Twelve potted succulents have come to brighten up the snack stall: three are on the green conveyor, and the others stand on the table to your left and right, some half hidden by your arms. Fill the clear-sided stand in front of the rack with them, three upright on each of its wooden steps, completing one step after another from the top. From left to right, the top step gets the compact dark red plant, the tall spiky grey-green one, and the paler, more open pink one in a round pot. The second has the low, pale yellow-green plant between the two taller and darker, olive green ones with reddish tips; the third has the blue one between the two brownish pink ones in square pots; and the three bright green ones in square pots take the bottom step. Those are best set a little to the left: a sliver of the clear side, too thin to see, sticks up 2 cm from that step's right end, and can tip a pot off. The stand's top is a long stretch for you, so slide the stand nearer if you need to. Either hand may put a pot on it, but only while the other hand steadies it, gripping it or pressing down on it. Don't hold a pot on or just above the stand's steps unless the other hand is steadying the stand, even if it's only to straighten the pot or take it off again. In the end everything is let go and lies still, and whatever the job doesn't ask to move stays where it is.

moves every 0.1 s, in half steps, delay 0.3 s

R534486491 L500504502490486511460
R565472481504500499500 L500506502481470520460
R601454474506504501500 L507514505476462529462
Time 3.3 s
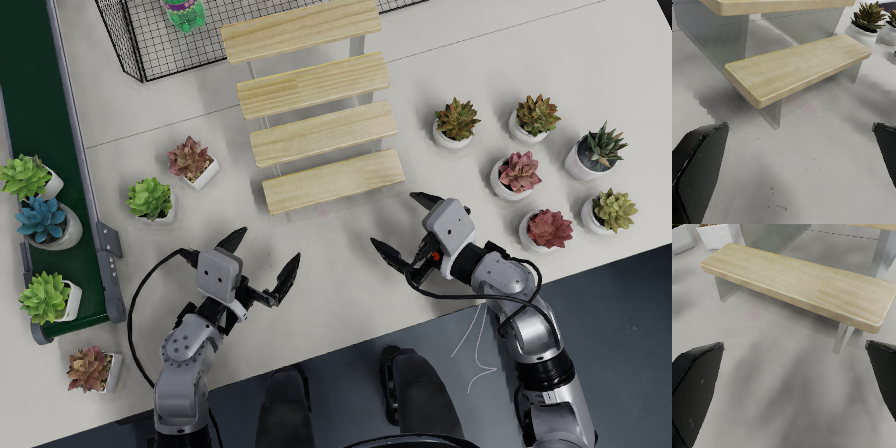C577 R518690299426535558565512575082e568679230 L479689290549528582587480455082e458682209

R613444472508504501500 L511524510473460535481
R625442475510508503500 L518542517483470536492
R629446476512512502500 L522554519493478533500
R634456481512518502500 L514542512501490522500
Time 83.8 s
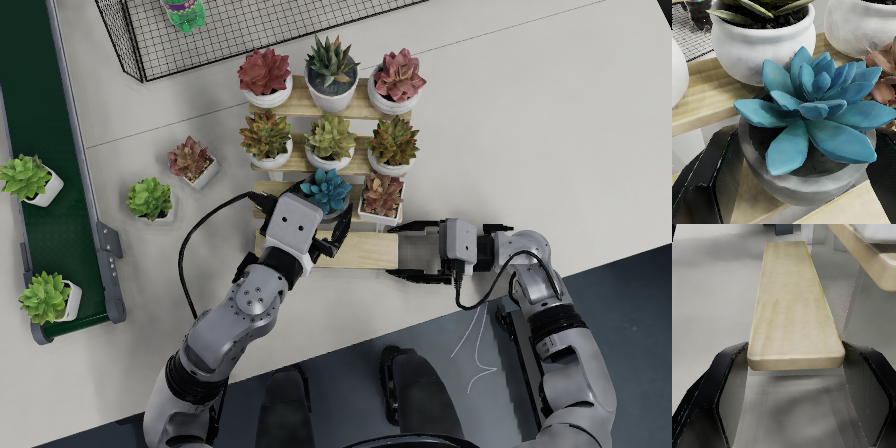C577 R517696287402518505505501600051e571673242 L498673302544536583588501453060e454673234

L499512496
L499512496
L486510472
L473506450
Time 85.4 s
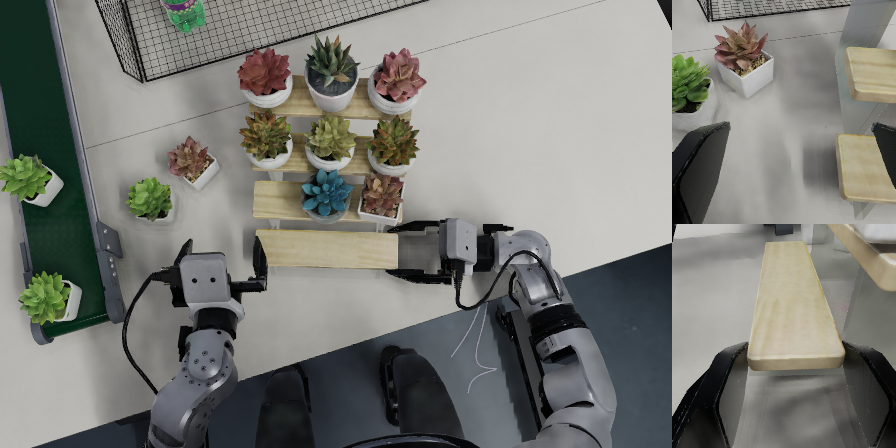C577 R517696287402518505505501600051e571673242 L458684290485541590599501516081e453680211

L450522511496466501500
L477512505498486502500
L492504499
hold
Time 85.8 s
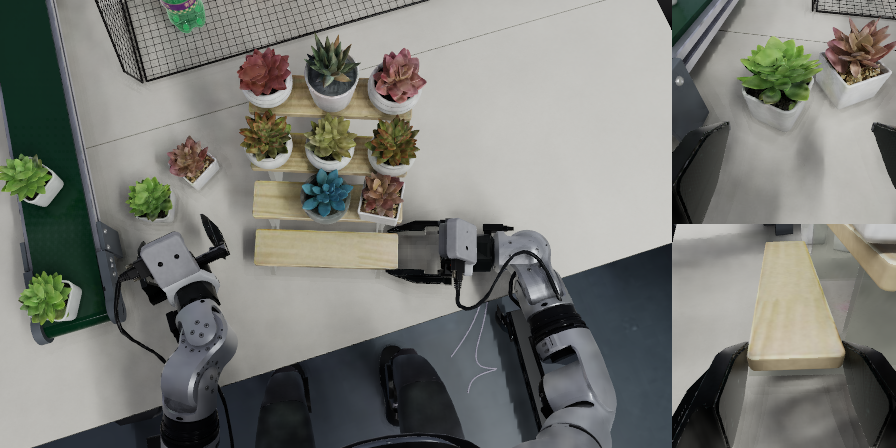C577 R517696287402518505505501600051e571673242 L444689294457543580588501547081e458682216

hold
hold
L487522520498504502500
L476540543498510502500
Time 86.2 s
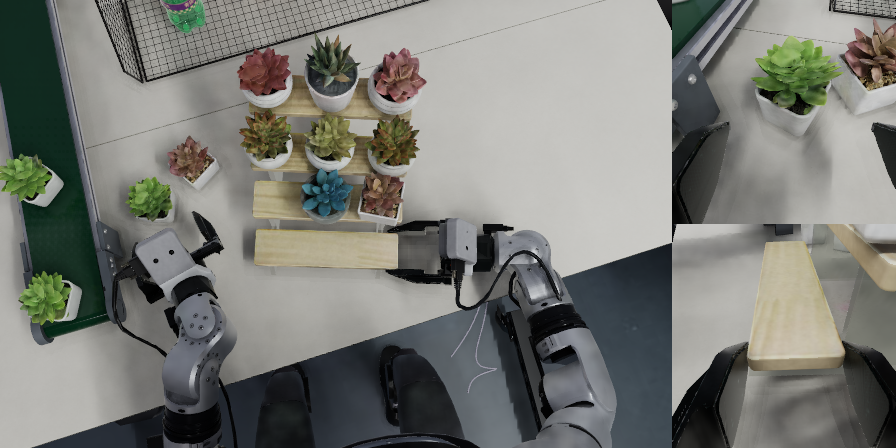C577 R517696287402518505505501600051e571673242 L442689295454543578586502550081e458682217

L465554560498510502500
L465556564500510500500
L470548552
L474538539
L487518522500500500460
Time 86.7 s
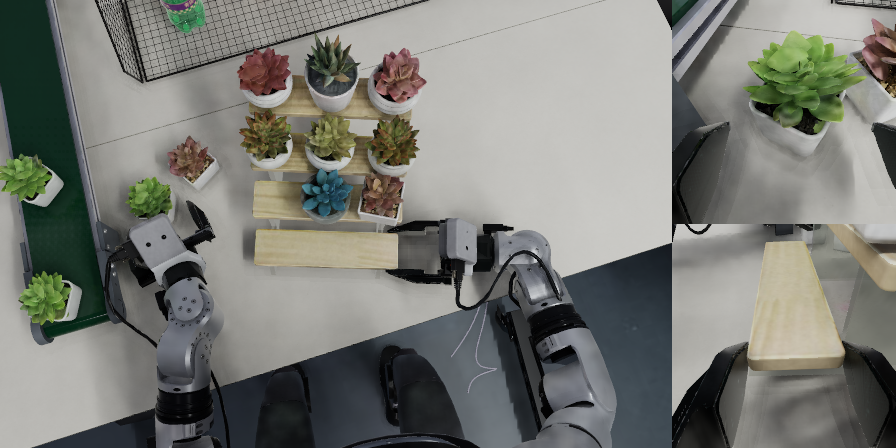C577 R517696287402518505505501600051e571673242 L438696302457543579588503547081e456680220

L494506511502500500460
L501498506502502500460
L503496505502502500460
L505496505500502500460
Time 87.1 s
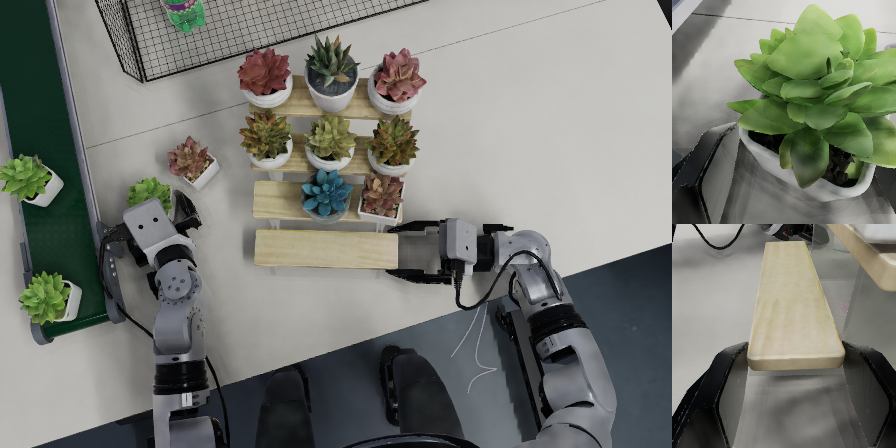C577 R517696287402518505505501600051e571673242 L434702308458544579589503545063e456679225

L505496505500502500460
L505496505
L504496503
L502496502
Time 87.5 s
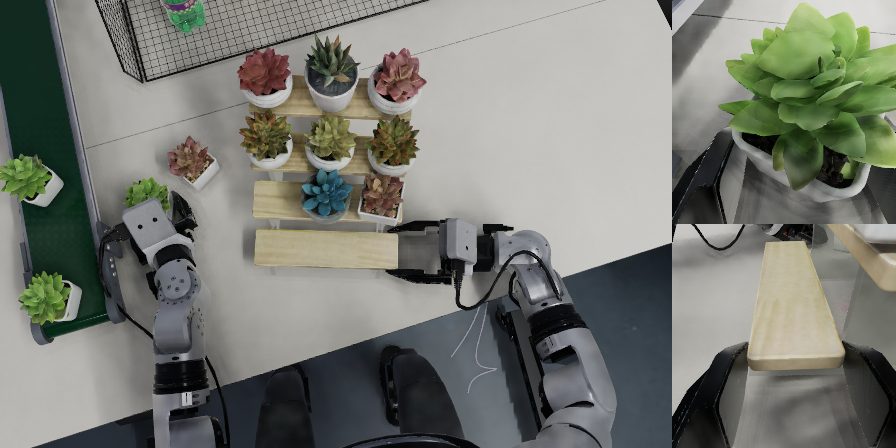C577 R517696287402518505505501600051e571673242 L434702308458544580589503545058e456679226

L502496502
L500496502
L500496502
hold
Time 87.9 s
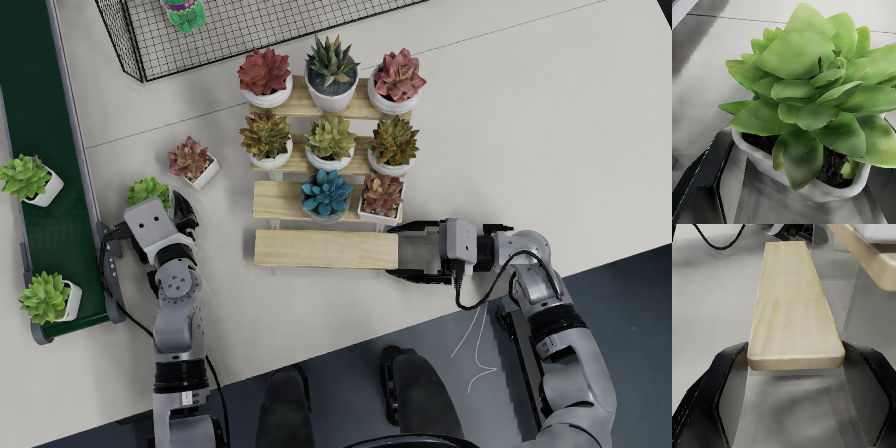C577 R517696287402518505505501600051e571673242 L434703308459544580589503545058e456679226

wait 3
L501478496
L503458490
L512458473
L517474454
L523496435
L527504425
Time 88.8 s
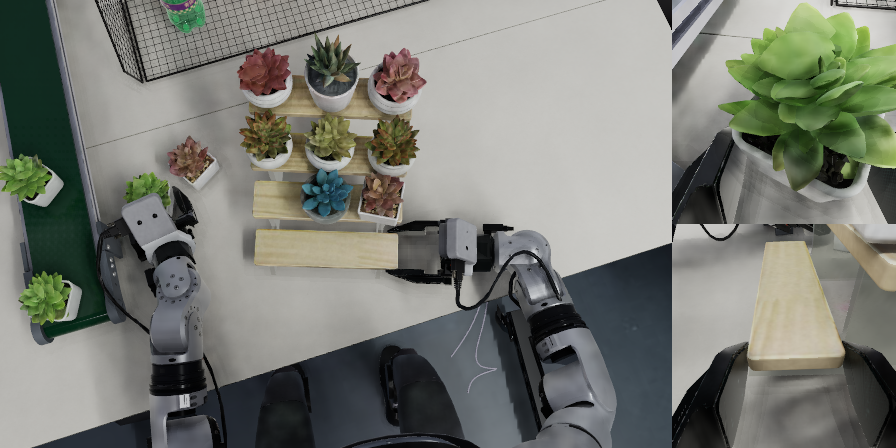C577 R517696287402518505505501600051e571673242 L435696307459543581590503544058e455679223

L524510427
L523508437
L513504463
L506502485
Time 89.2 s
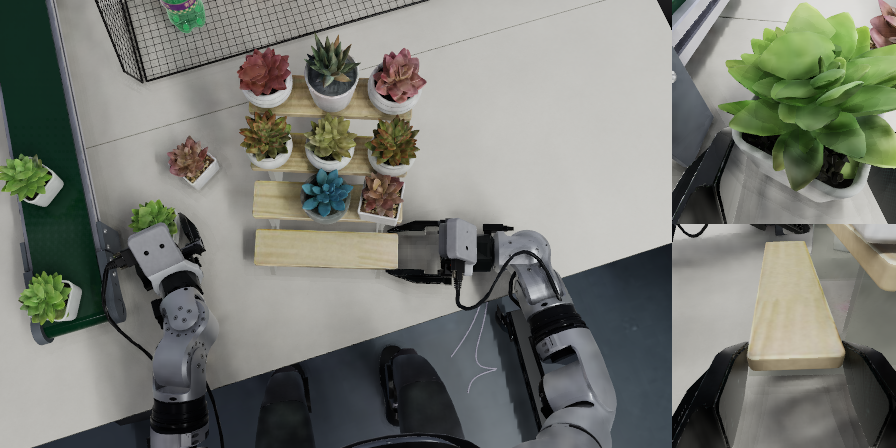C577 R517696287402518505505501600051e571673242 L439697295459544580590504544058e455681215

L501502496
L499506494
L499506494
L499508494
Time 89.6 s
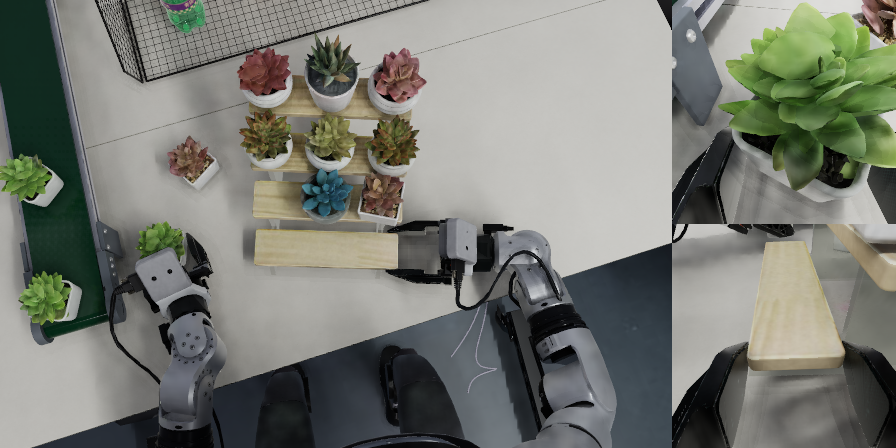C577 R517696287402518505505501600051e571673242 L441697291460543581590503544058e456681209

L499506496
L498504498
L498504498
hold
L500514498
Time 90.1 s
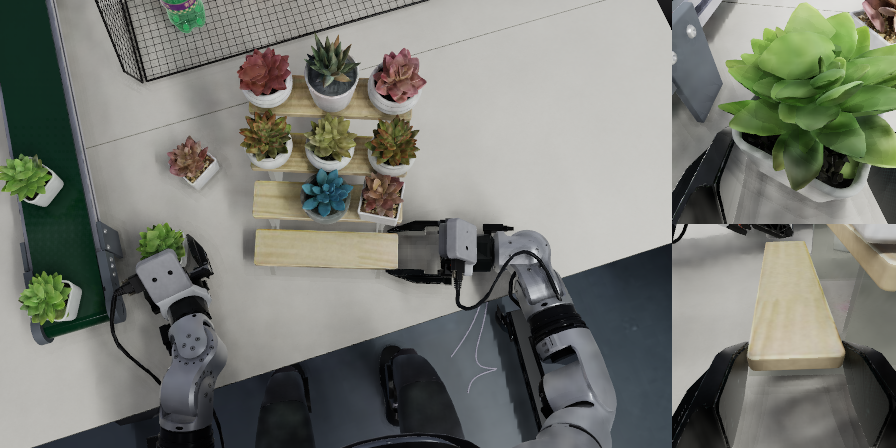C577 R517696287402518505505501600051e571673242 L441697290459543580590502544058e457682208

L500522498
L500526498
L502522500
L502512500502502500519
L502506500500502500519
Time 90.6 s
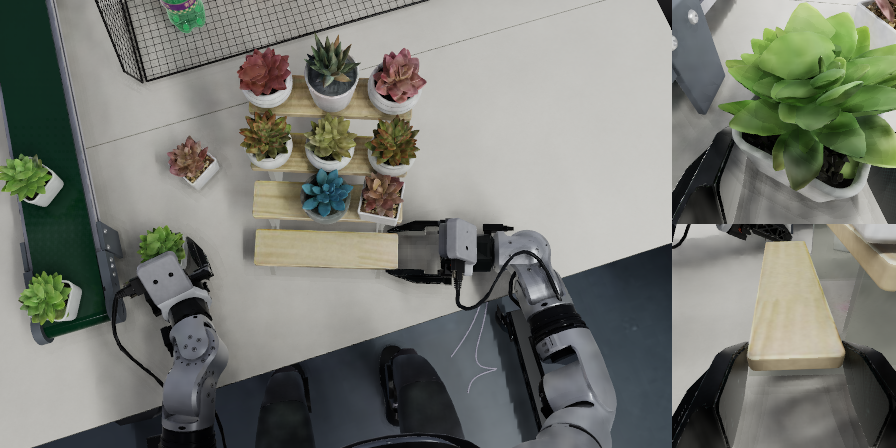C577 R517696287402518505505501600051e571673242 L441700290458544580589503545058e457682208

L500502500500500500517
L500504500
hold
L502504500
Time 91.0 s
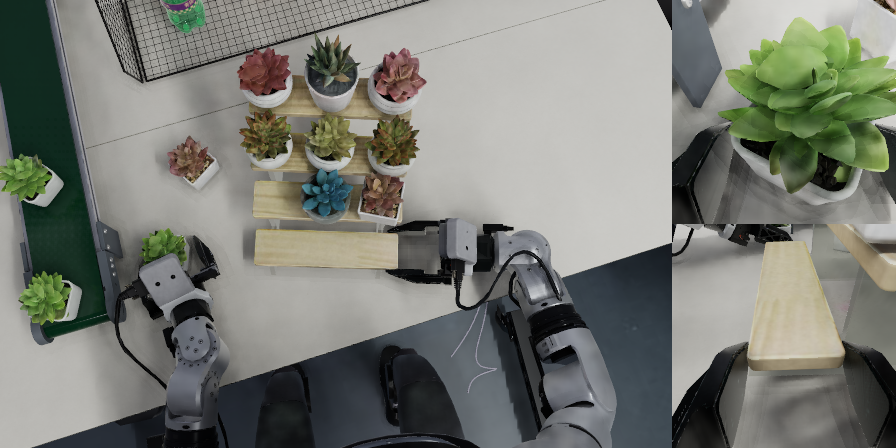C577 R517696287402518505505501600051e571673242 L441701290459543580589502545075e458682207

hold
L513486478
L525468455
L532448448502502500506
L529436456506500501506
L518422484508500501500
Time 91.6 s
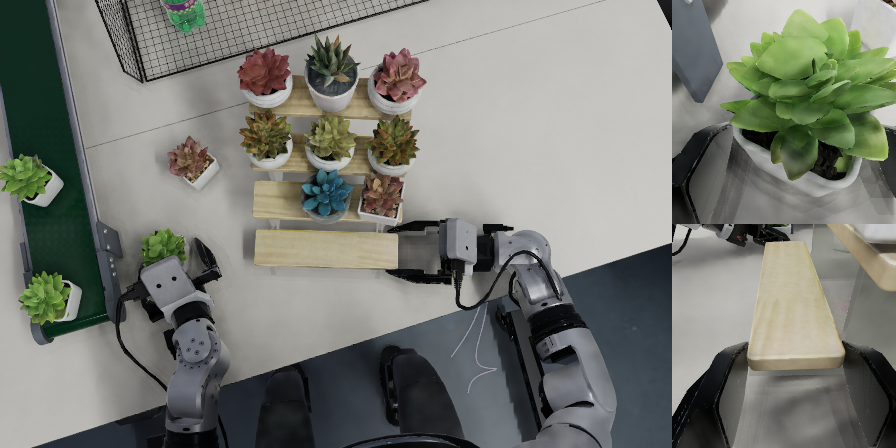C577 R517696287402518505505501600051e571673242 L442701288459544580589503545076e458682206

L511410508508500503500
L514422542500512500500
L520442561490522497500
L520484588477530493500
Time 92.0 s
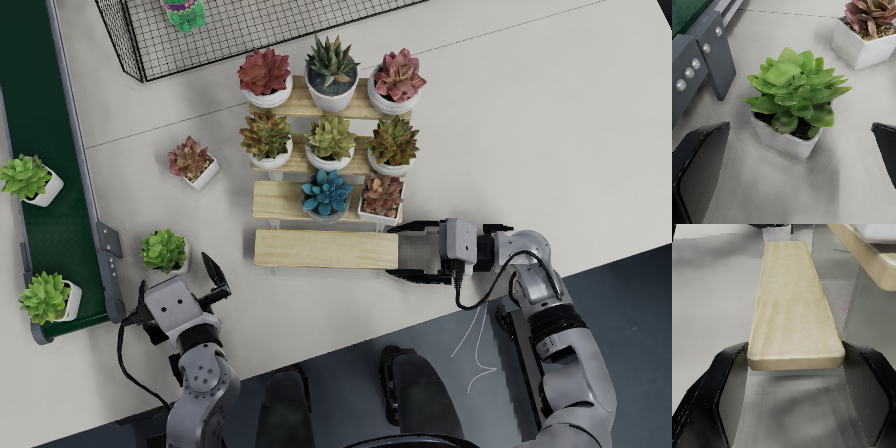C577 R517696287402518505505501600051e571673242 L446689282458540581589503545081e458681203

L520518604467534489500
L511542596463530491500
L509552582465524491500
L502542545477512495500
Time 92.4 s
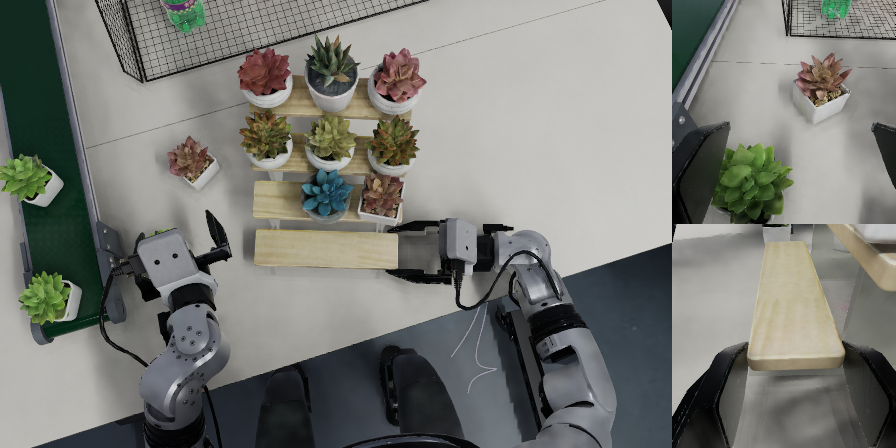C577 R517696287402518505505501600051e571673242 L449677296470543585595502533081e454679221

L497524518488504498500
L497506504
L497496504
L495494503
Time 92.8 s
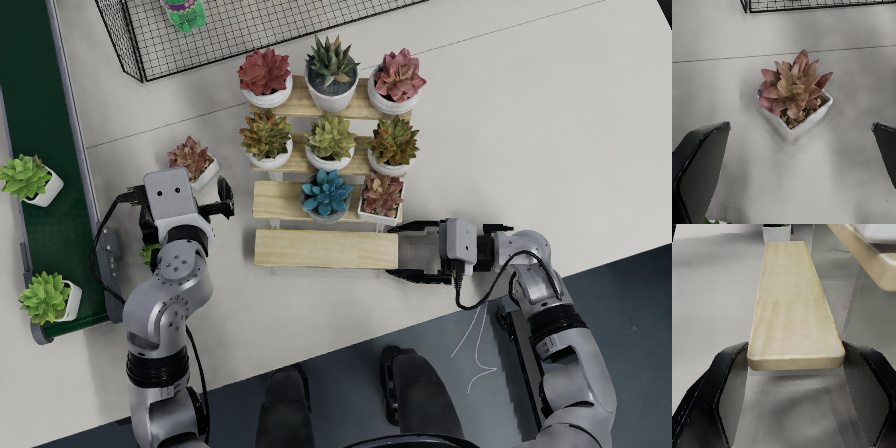C577 R517696287402518505505501600051e571673242 L451684309483558580598502519081e451671234

L495492503
L498494502
L498494502
L498496502
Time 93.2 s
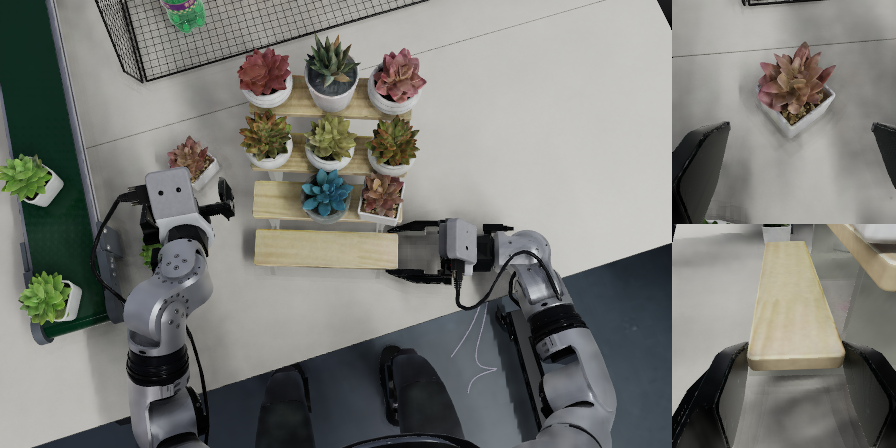C577 R517696287402518505505501600051e571673242 L451685309483559579598503519081e451671234

hold
hold
hold
L497518520502498500500
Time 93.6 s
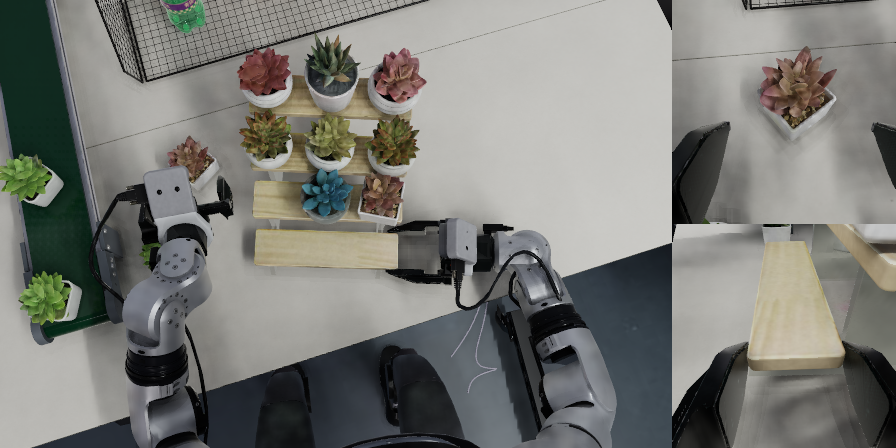C577 R517696287402518505505501600051e571673242 L451684309483558579598503519081e451671234

L494536540
L490558555504498503500
L490568559
L490570553
L491566547502498502500
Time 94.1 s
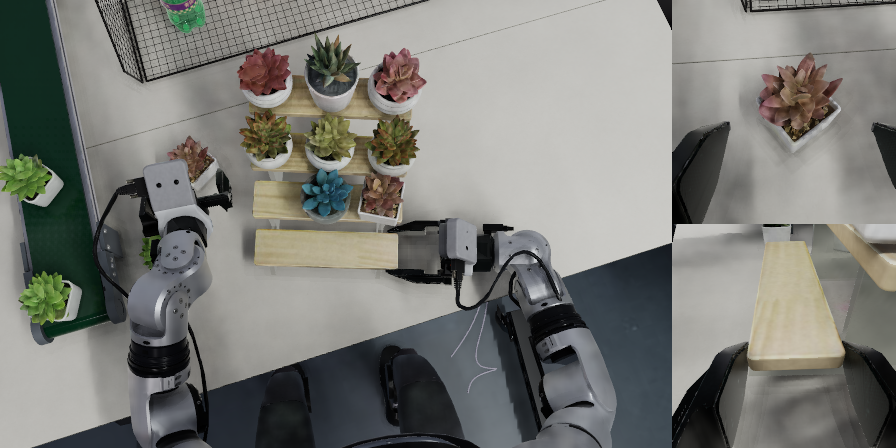C577 R517696287402518505505501600051e571673242 L450687313482557580598502520081e452670236

L496554532
L497542522
L498522512499502504460
L503510507500502502460
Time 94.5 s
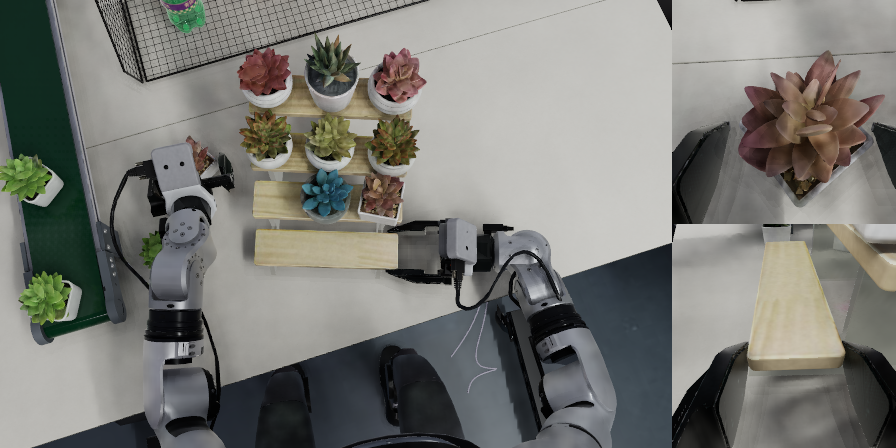C577 R517696287402518505505501600051e571673242 L448700323482556581598501522081e455669241

L506502501500502502460
L508502501500502502460
L508502501500502502460
L508502501
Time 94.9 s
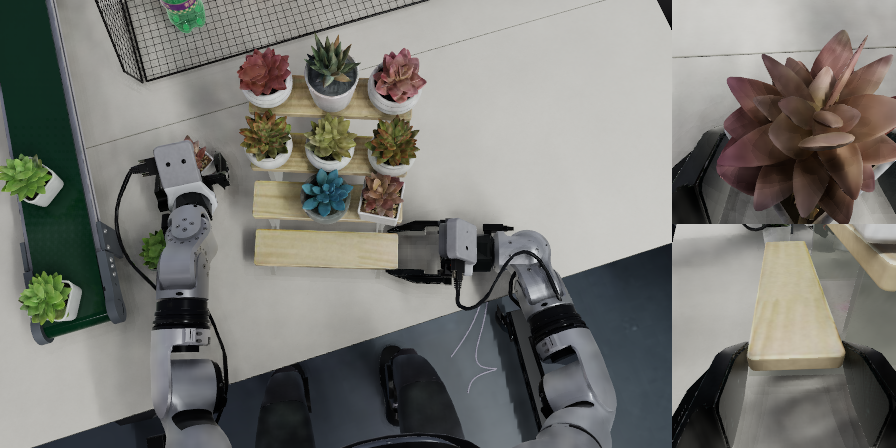C577 R517696287402518505505501600051e571673242 L447702324481556581598501522068e457668243

L506502499
L506502499
L504502499
hold
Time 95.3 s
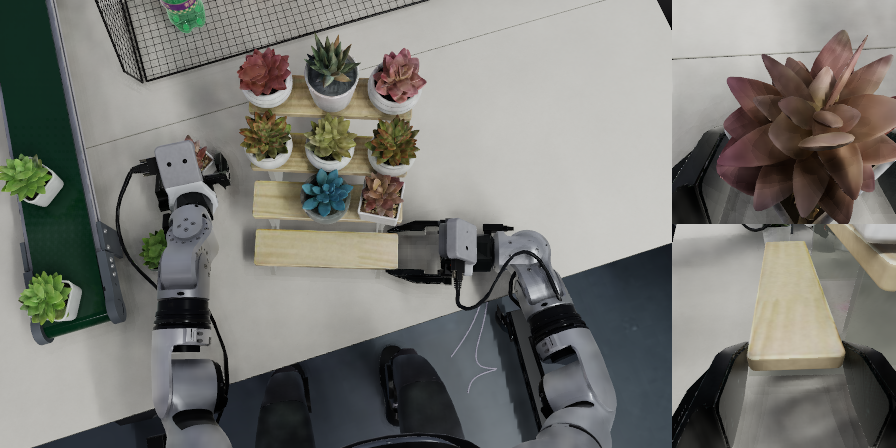C577 R517696287402518505505501600051e571673242 L447702325481555581598502522068e457668243

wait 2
L503470490498510500490
L509438481498518500490
L527402455500546498490
L545382438505568497490
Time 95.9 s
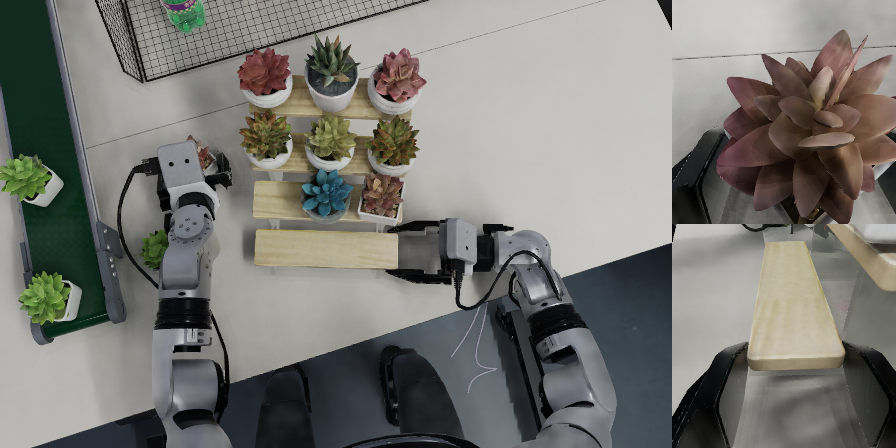C577 R517696287402518505505501600051e571673242 L448702324482556581598503520068e456668242

L565388426505576497490
L589402426503576494490
L603422428503568494490
L607434428503560496490
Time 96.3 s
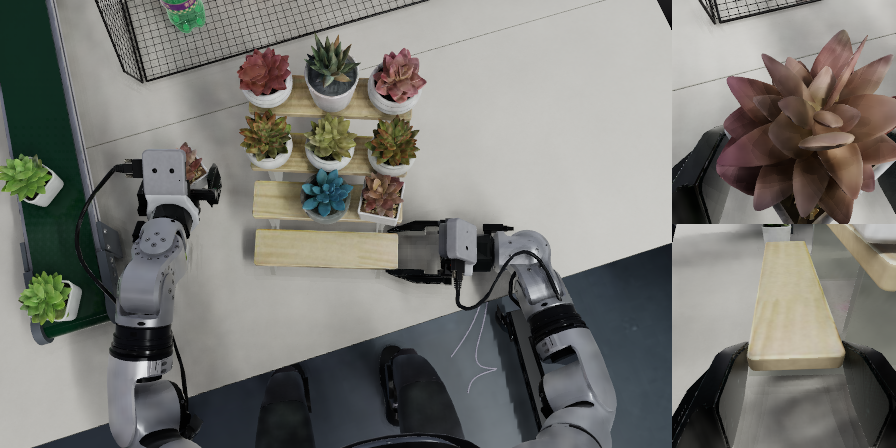C577 R517696287402518505505501600051e571673242 L451688316503557582600505494068e446664235

L599452443503548494490
L577464456503536496490
L539474479503518496490
L513480494502506498490
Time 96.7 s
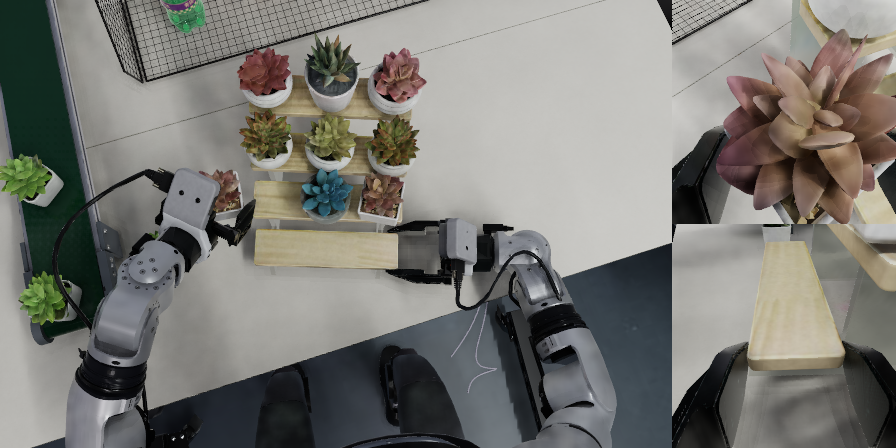C577 R517696287402518505505501600051e571673242 L471676301540557572587502450068e439659230

L498488502
L495488505
L493488505
L493488505
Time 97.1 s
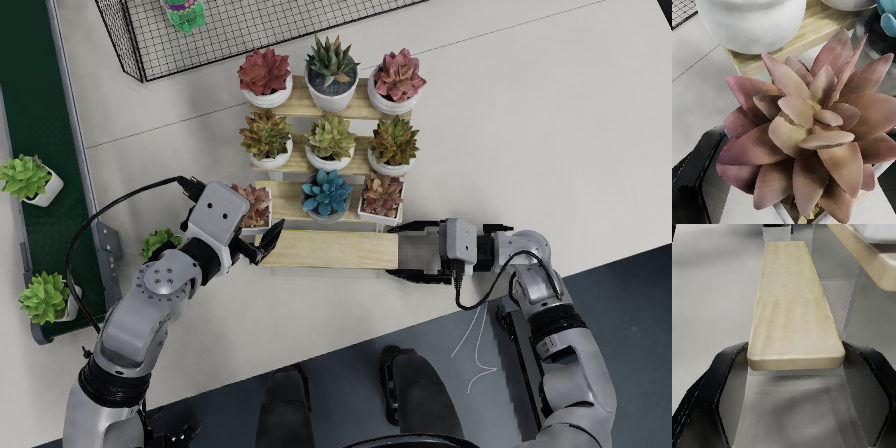C577 R517696287402518505505501600051e571673242 L477674298546557568582501443068e439658231

L493488505
L495492505
L497496504
L498496502
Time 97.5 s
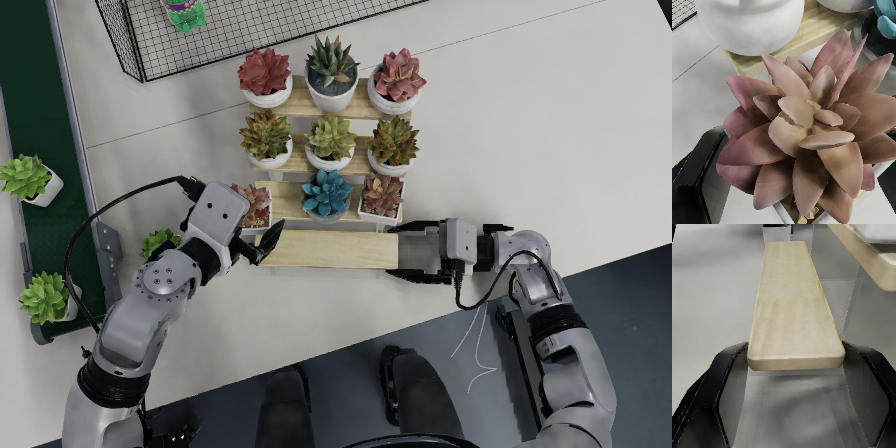C577 R517696287402518505505501600051e571673242 L477673298546557568582501443068e439658231

hold
hold
hold
hold
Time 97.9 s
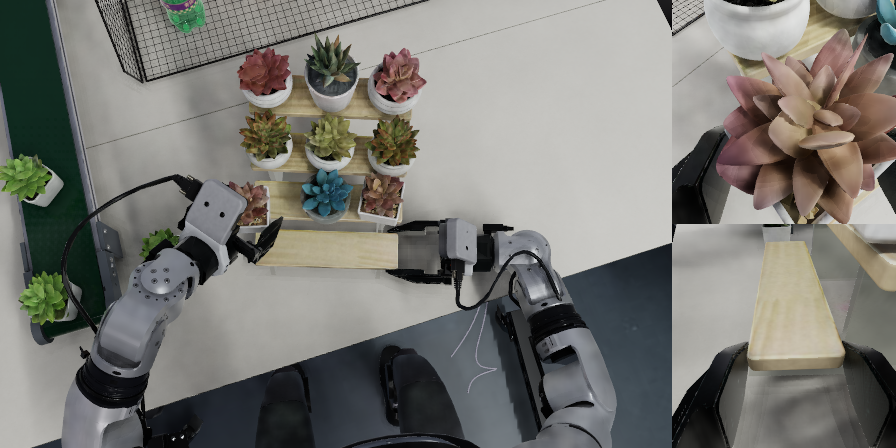C577 R517696287402518505505501600051e571673242 L476672299546556569583501444068e439658231

L510508512
L521516525
L528530532
L524540530
L515538520
L510534512
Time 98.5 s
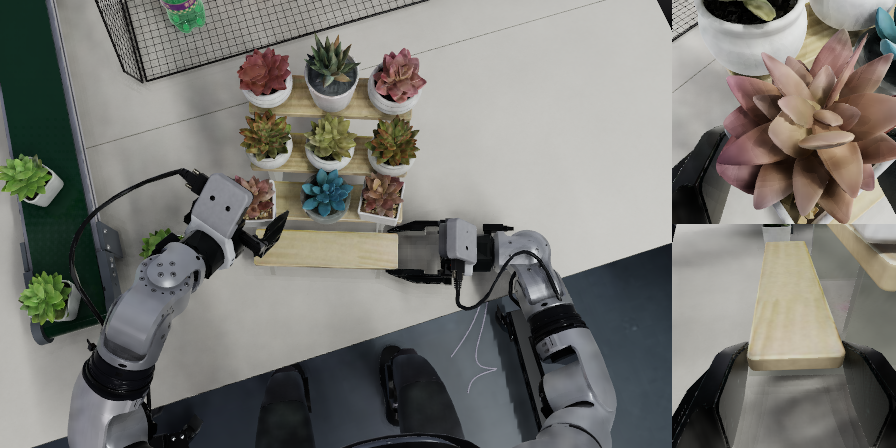C577 R517696287402518505505501600051e571673242 L479673301547555569582501443068e440658233

L505520505500502502514
L506514501500502500512
L502508498500502500510
L502508498
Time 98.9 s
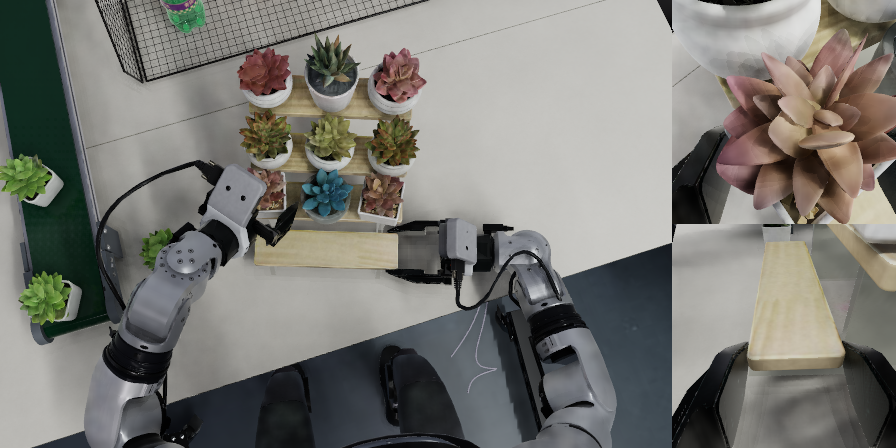C577 R517696287402518505505501600051e571673242 L481678305546556569583501444068e443660235

L503510496
L501512496
L486504472
L469496449
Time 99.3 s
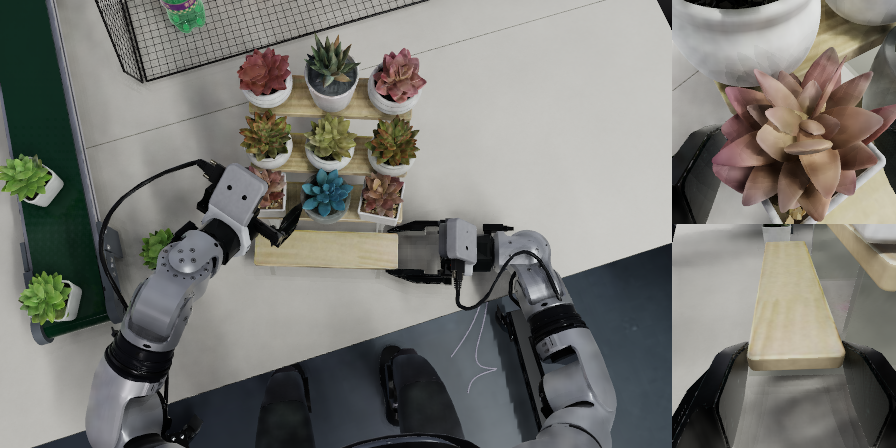C577 R517696287402518505505501600051e571673242 L481678305546555570583502444078e442661234

L448484428505480497500
L438478423513460494500
L442478437519440493500
L447474460525428495500
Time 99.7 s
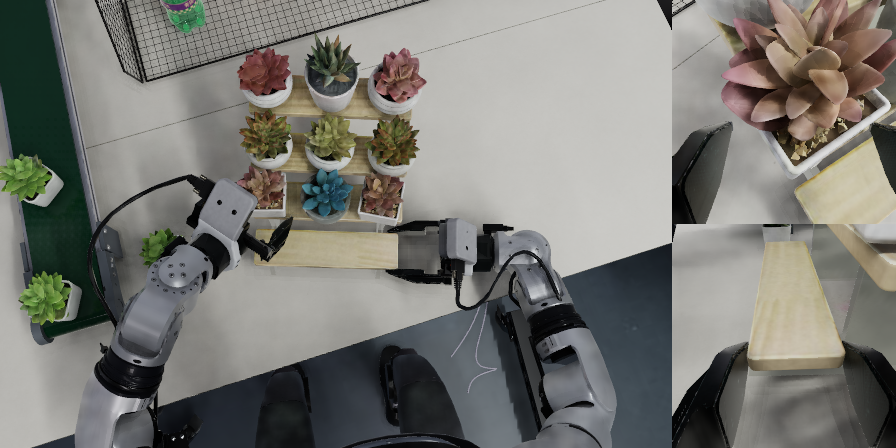C577 R517696287402518505505501600051e571673242 L475681298543557570585501447078e441663227

L457484476521422497500
L455498475512418502500
L459508474506418503500
L462518470499416504500
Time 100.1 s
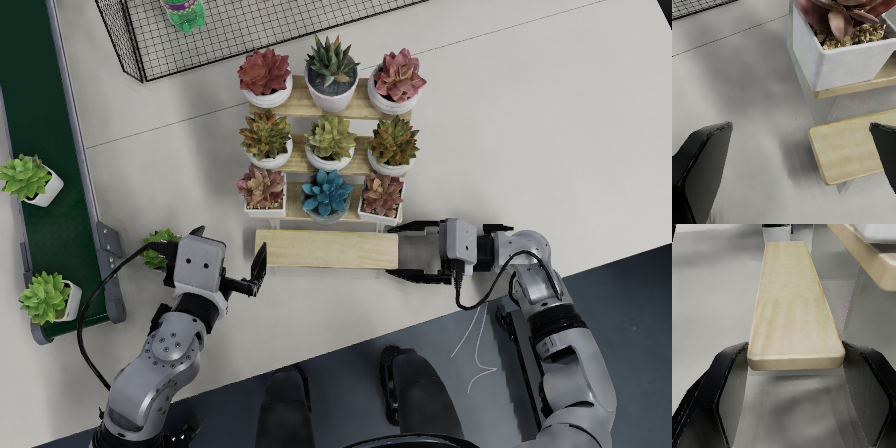C577 R517696287402518505505501600051e571673242 L467679289518548586598500480078e443670214

L456532470493418503500
L446538470492420501500
L443548474488434498500
L445552476487446494500
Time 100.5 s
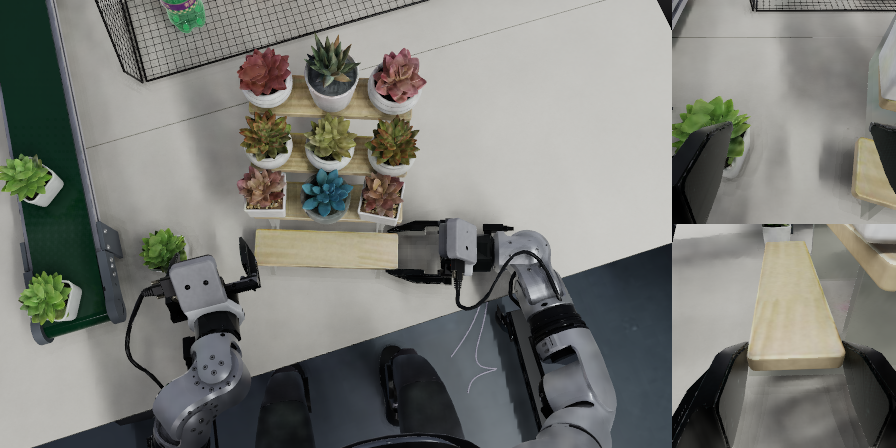C577 R517696287402518505505501600051e571673242 L459680286472545585595500531078e455681213

L468536485488470496500
L489518492494488499500e518506501
L502506498e512504500
L506502499
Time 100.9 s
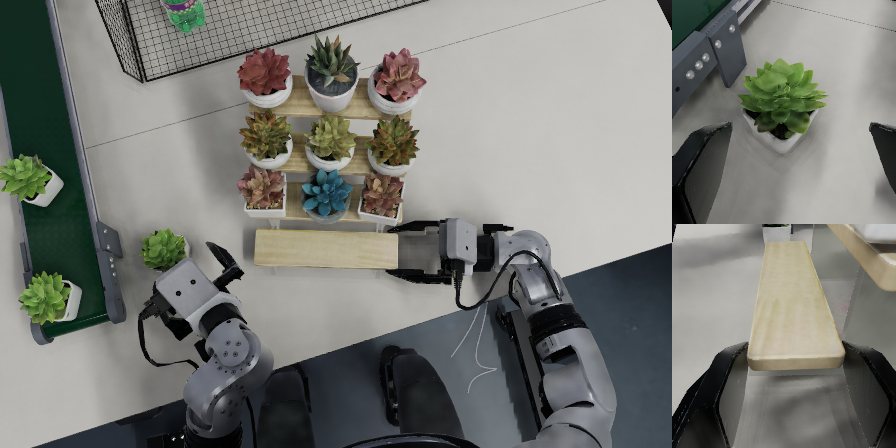C577 R517696287402518505505501600051e571673242 L448688282443550565576501565078e464684215

L508502499
L510502499
L510502499
L506500501
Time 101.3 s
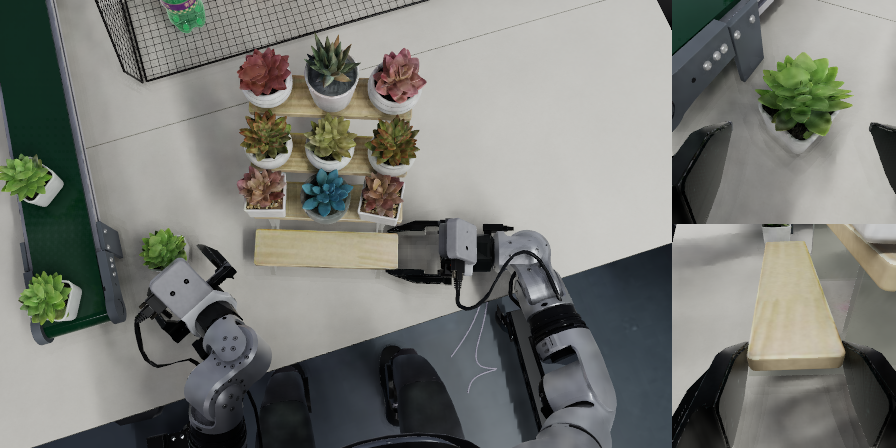C577 R517696287402518505505501600051e571673242 L446689281440551562573503569078e466685215

hold
hold
hold
hold
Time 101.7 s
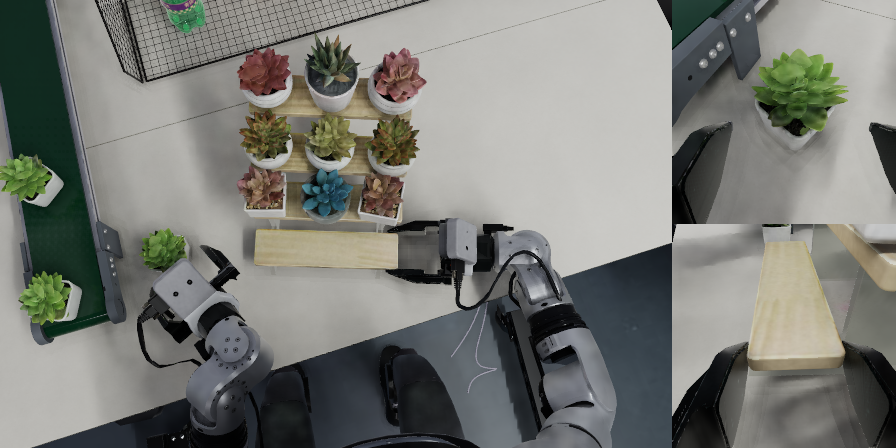C577 R517696287402518505505501600051e571673242 L447689281441551562574503568078e466685215

L488520512500498498500
L476540525
L463556535498494498500
L458558537498494500500
L465548531
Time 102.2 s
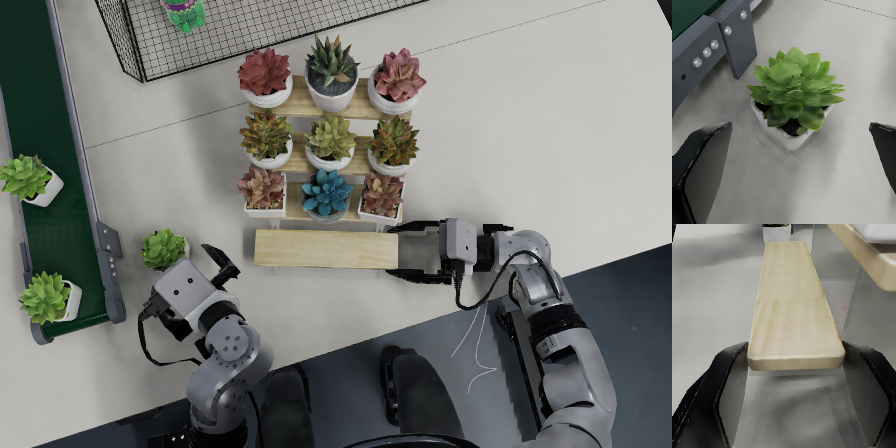C577 R517696287402518505505501600051e571673242 L447692283442552563574502567078e465685215

L468536526
L480518515500498500460
L487506508500498502460
L492498503502498502460
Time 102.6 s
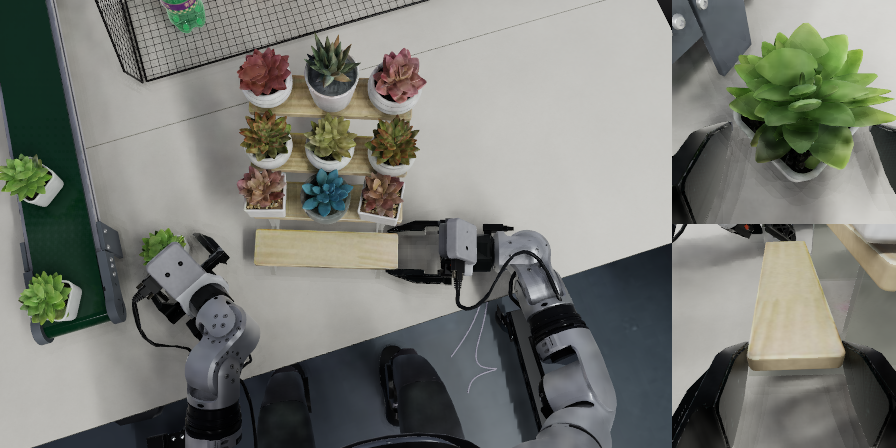C577 R517696287402518505505501600051e571673242 L441701289441553561573502569078e464684216

L492496501502498502460
L494496501502498500460
L494496501502498500460
L494496499
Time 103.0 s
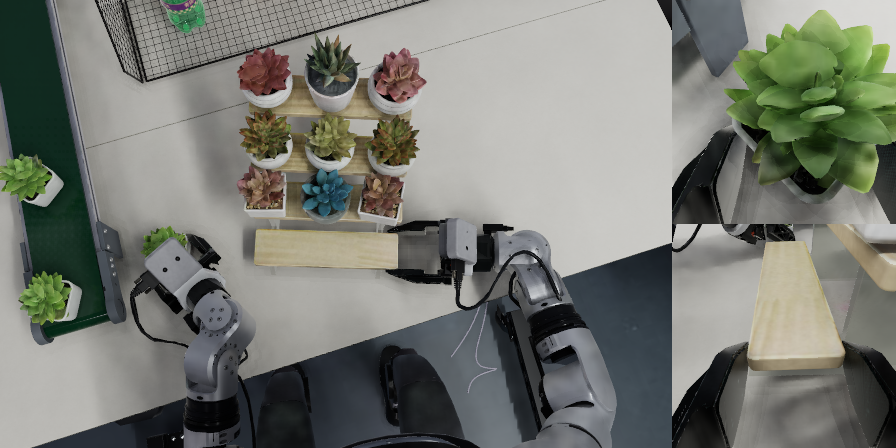C577 R517696287402518505505501600051e571673242 L440702289441553560573502569060e463684217

L496496499
hold
hold
hold
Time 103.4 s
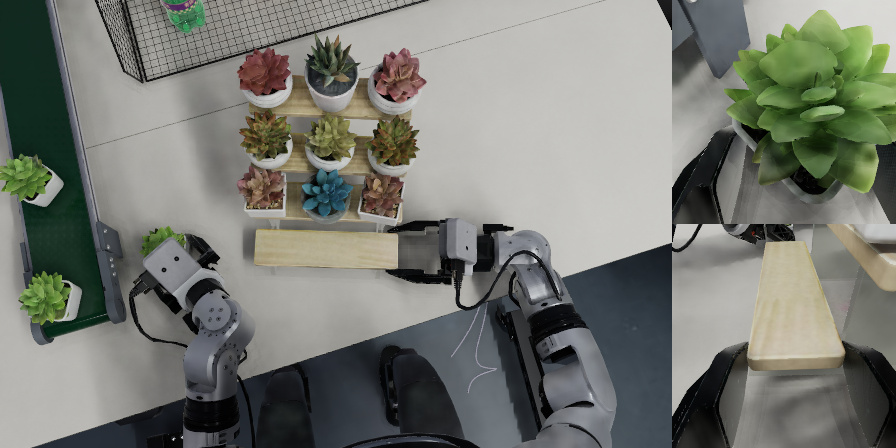C577 R517696287402518505505501600051e571673242 L440702289441553560572503569060e463684217

L508470497500508500490
L519442495500516500490
L552428487500542500490
L581428481500564500490
L615440474500582500490
L635452473498592500490
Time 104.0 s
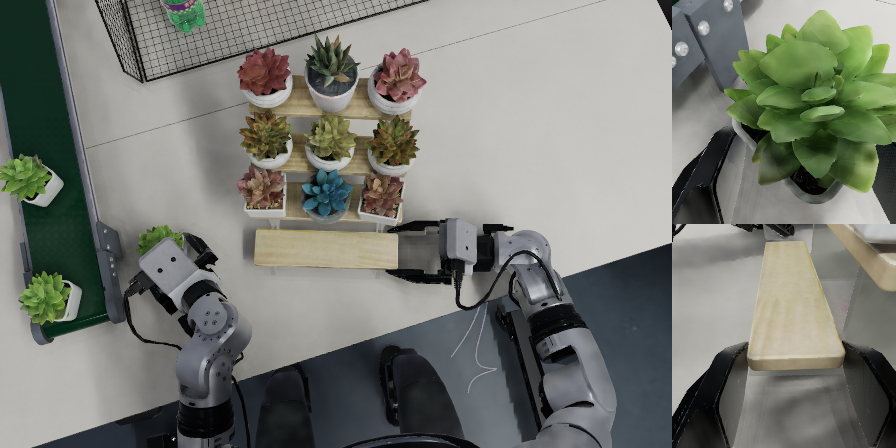C577 R517696287402518505505501600051e571673242 L443694289446552566578502562060e460683216

L650466479498594500490
L656476482498592500490
L661490490496588497490
L662498495496586499490
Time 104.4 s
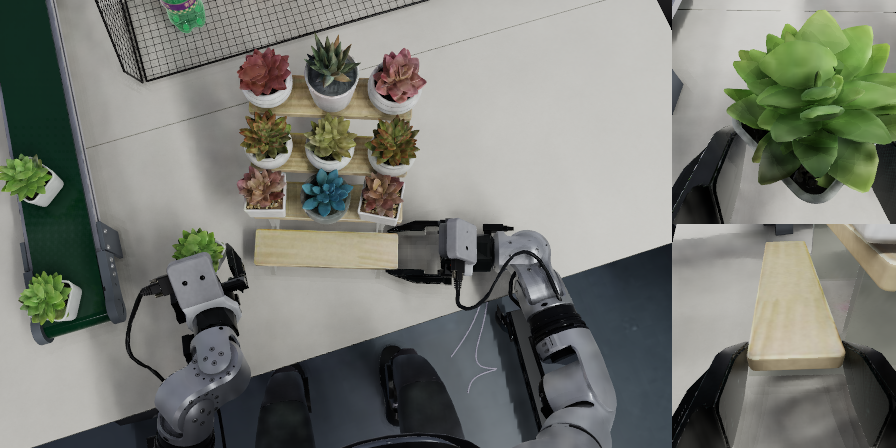C577 R517696287402518505505501600051e571673242 L463684285484551584598503517060e455681215

L656508500496578501490
L645516500493572503490e502478569
L617518502494558501490e503478561
L594518503494546501490
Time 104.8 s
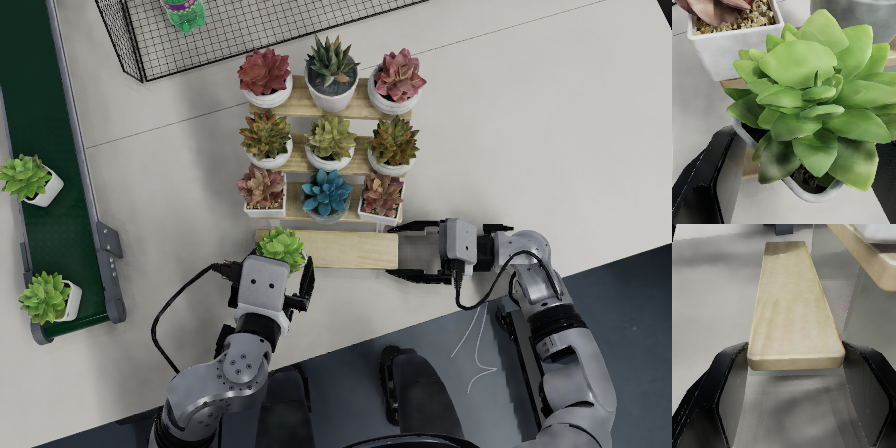C577 R517696287402518505505501600051e571673242 L488681285524550583596502471060e453678221

L552514503494522499490
L524508503496510499490
L504504503
L501502504
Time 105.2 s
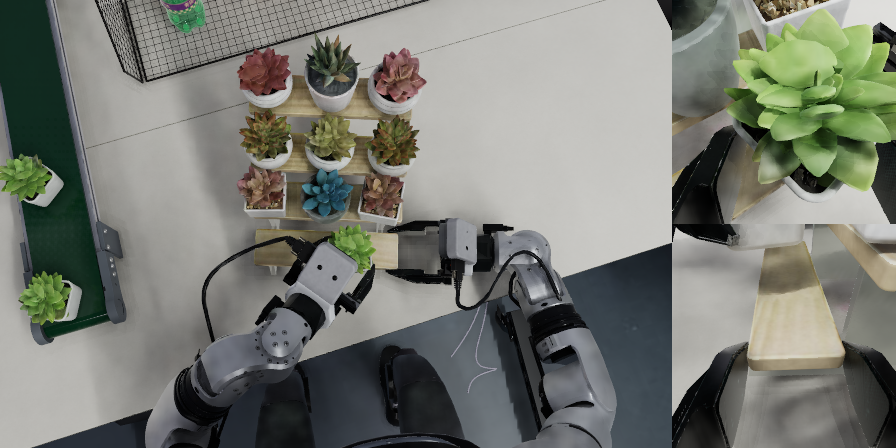C577 R517696287402518505505501600051e571673242 L509682285551552568579503439060e454675231

L499498504
L499498506
L499498504
hold
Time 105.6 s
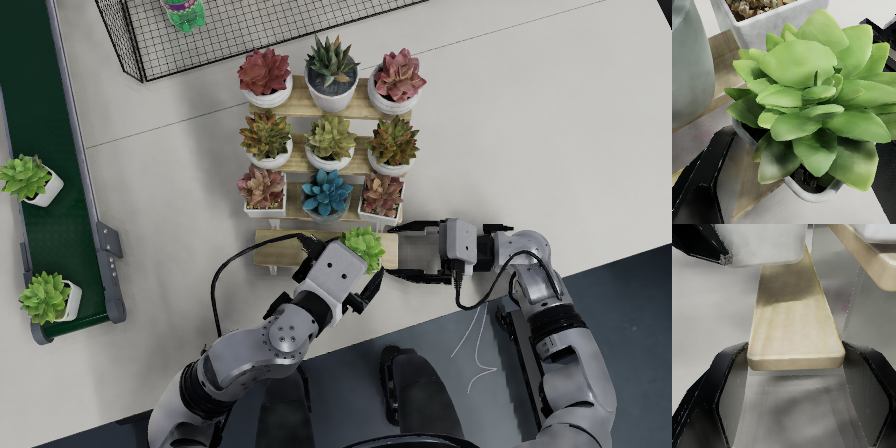C577 R517696287402518505505501600051e571673242 L509683285551553567579502438060e455675232

hold
hold
hold
hold
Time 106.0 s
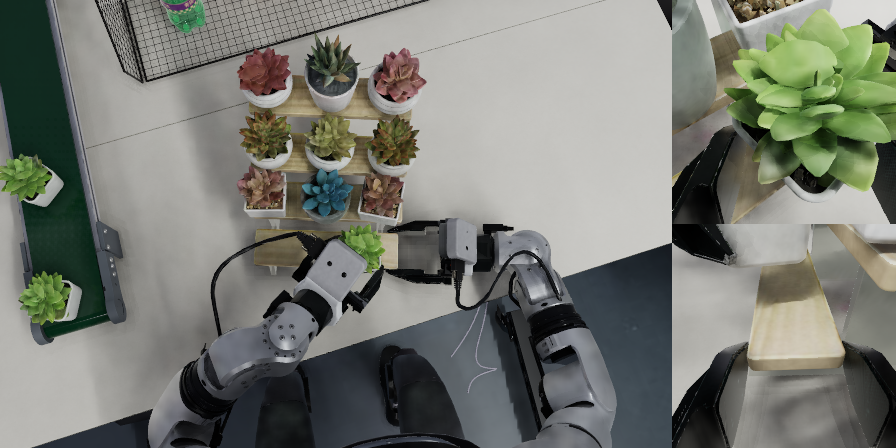C577 R517696287402518505505501600051e571673242 L509683285551553568579502439060e455675232

L507510507
L512522514
L514534514
L512536512
L509532507
L504528503
L502518498500498500514
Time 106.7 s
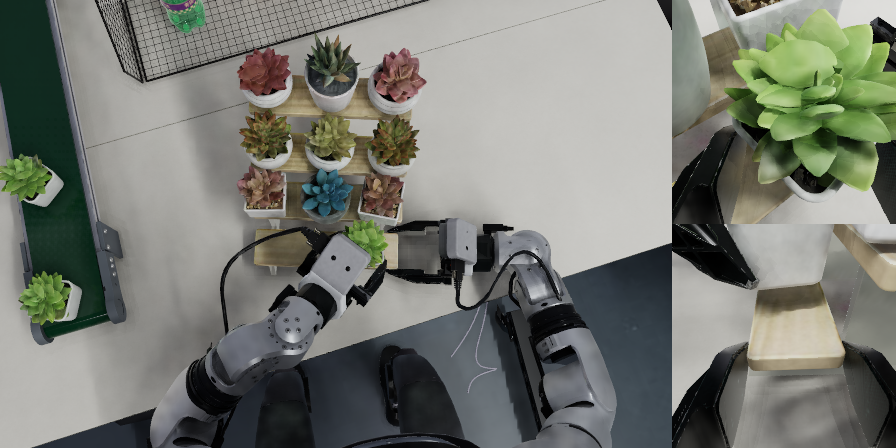C577 R517696287402518505505501600051e571673242 L511687288551553568579502439060e456675232

L500510498500498500507
L501506496500500500505
L501506494
L499506494
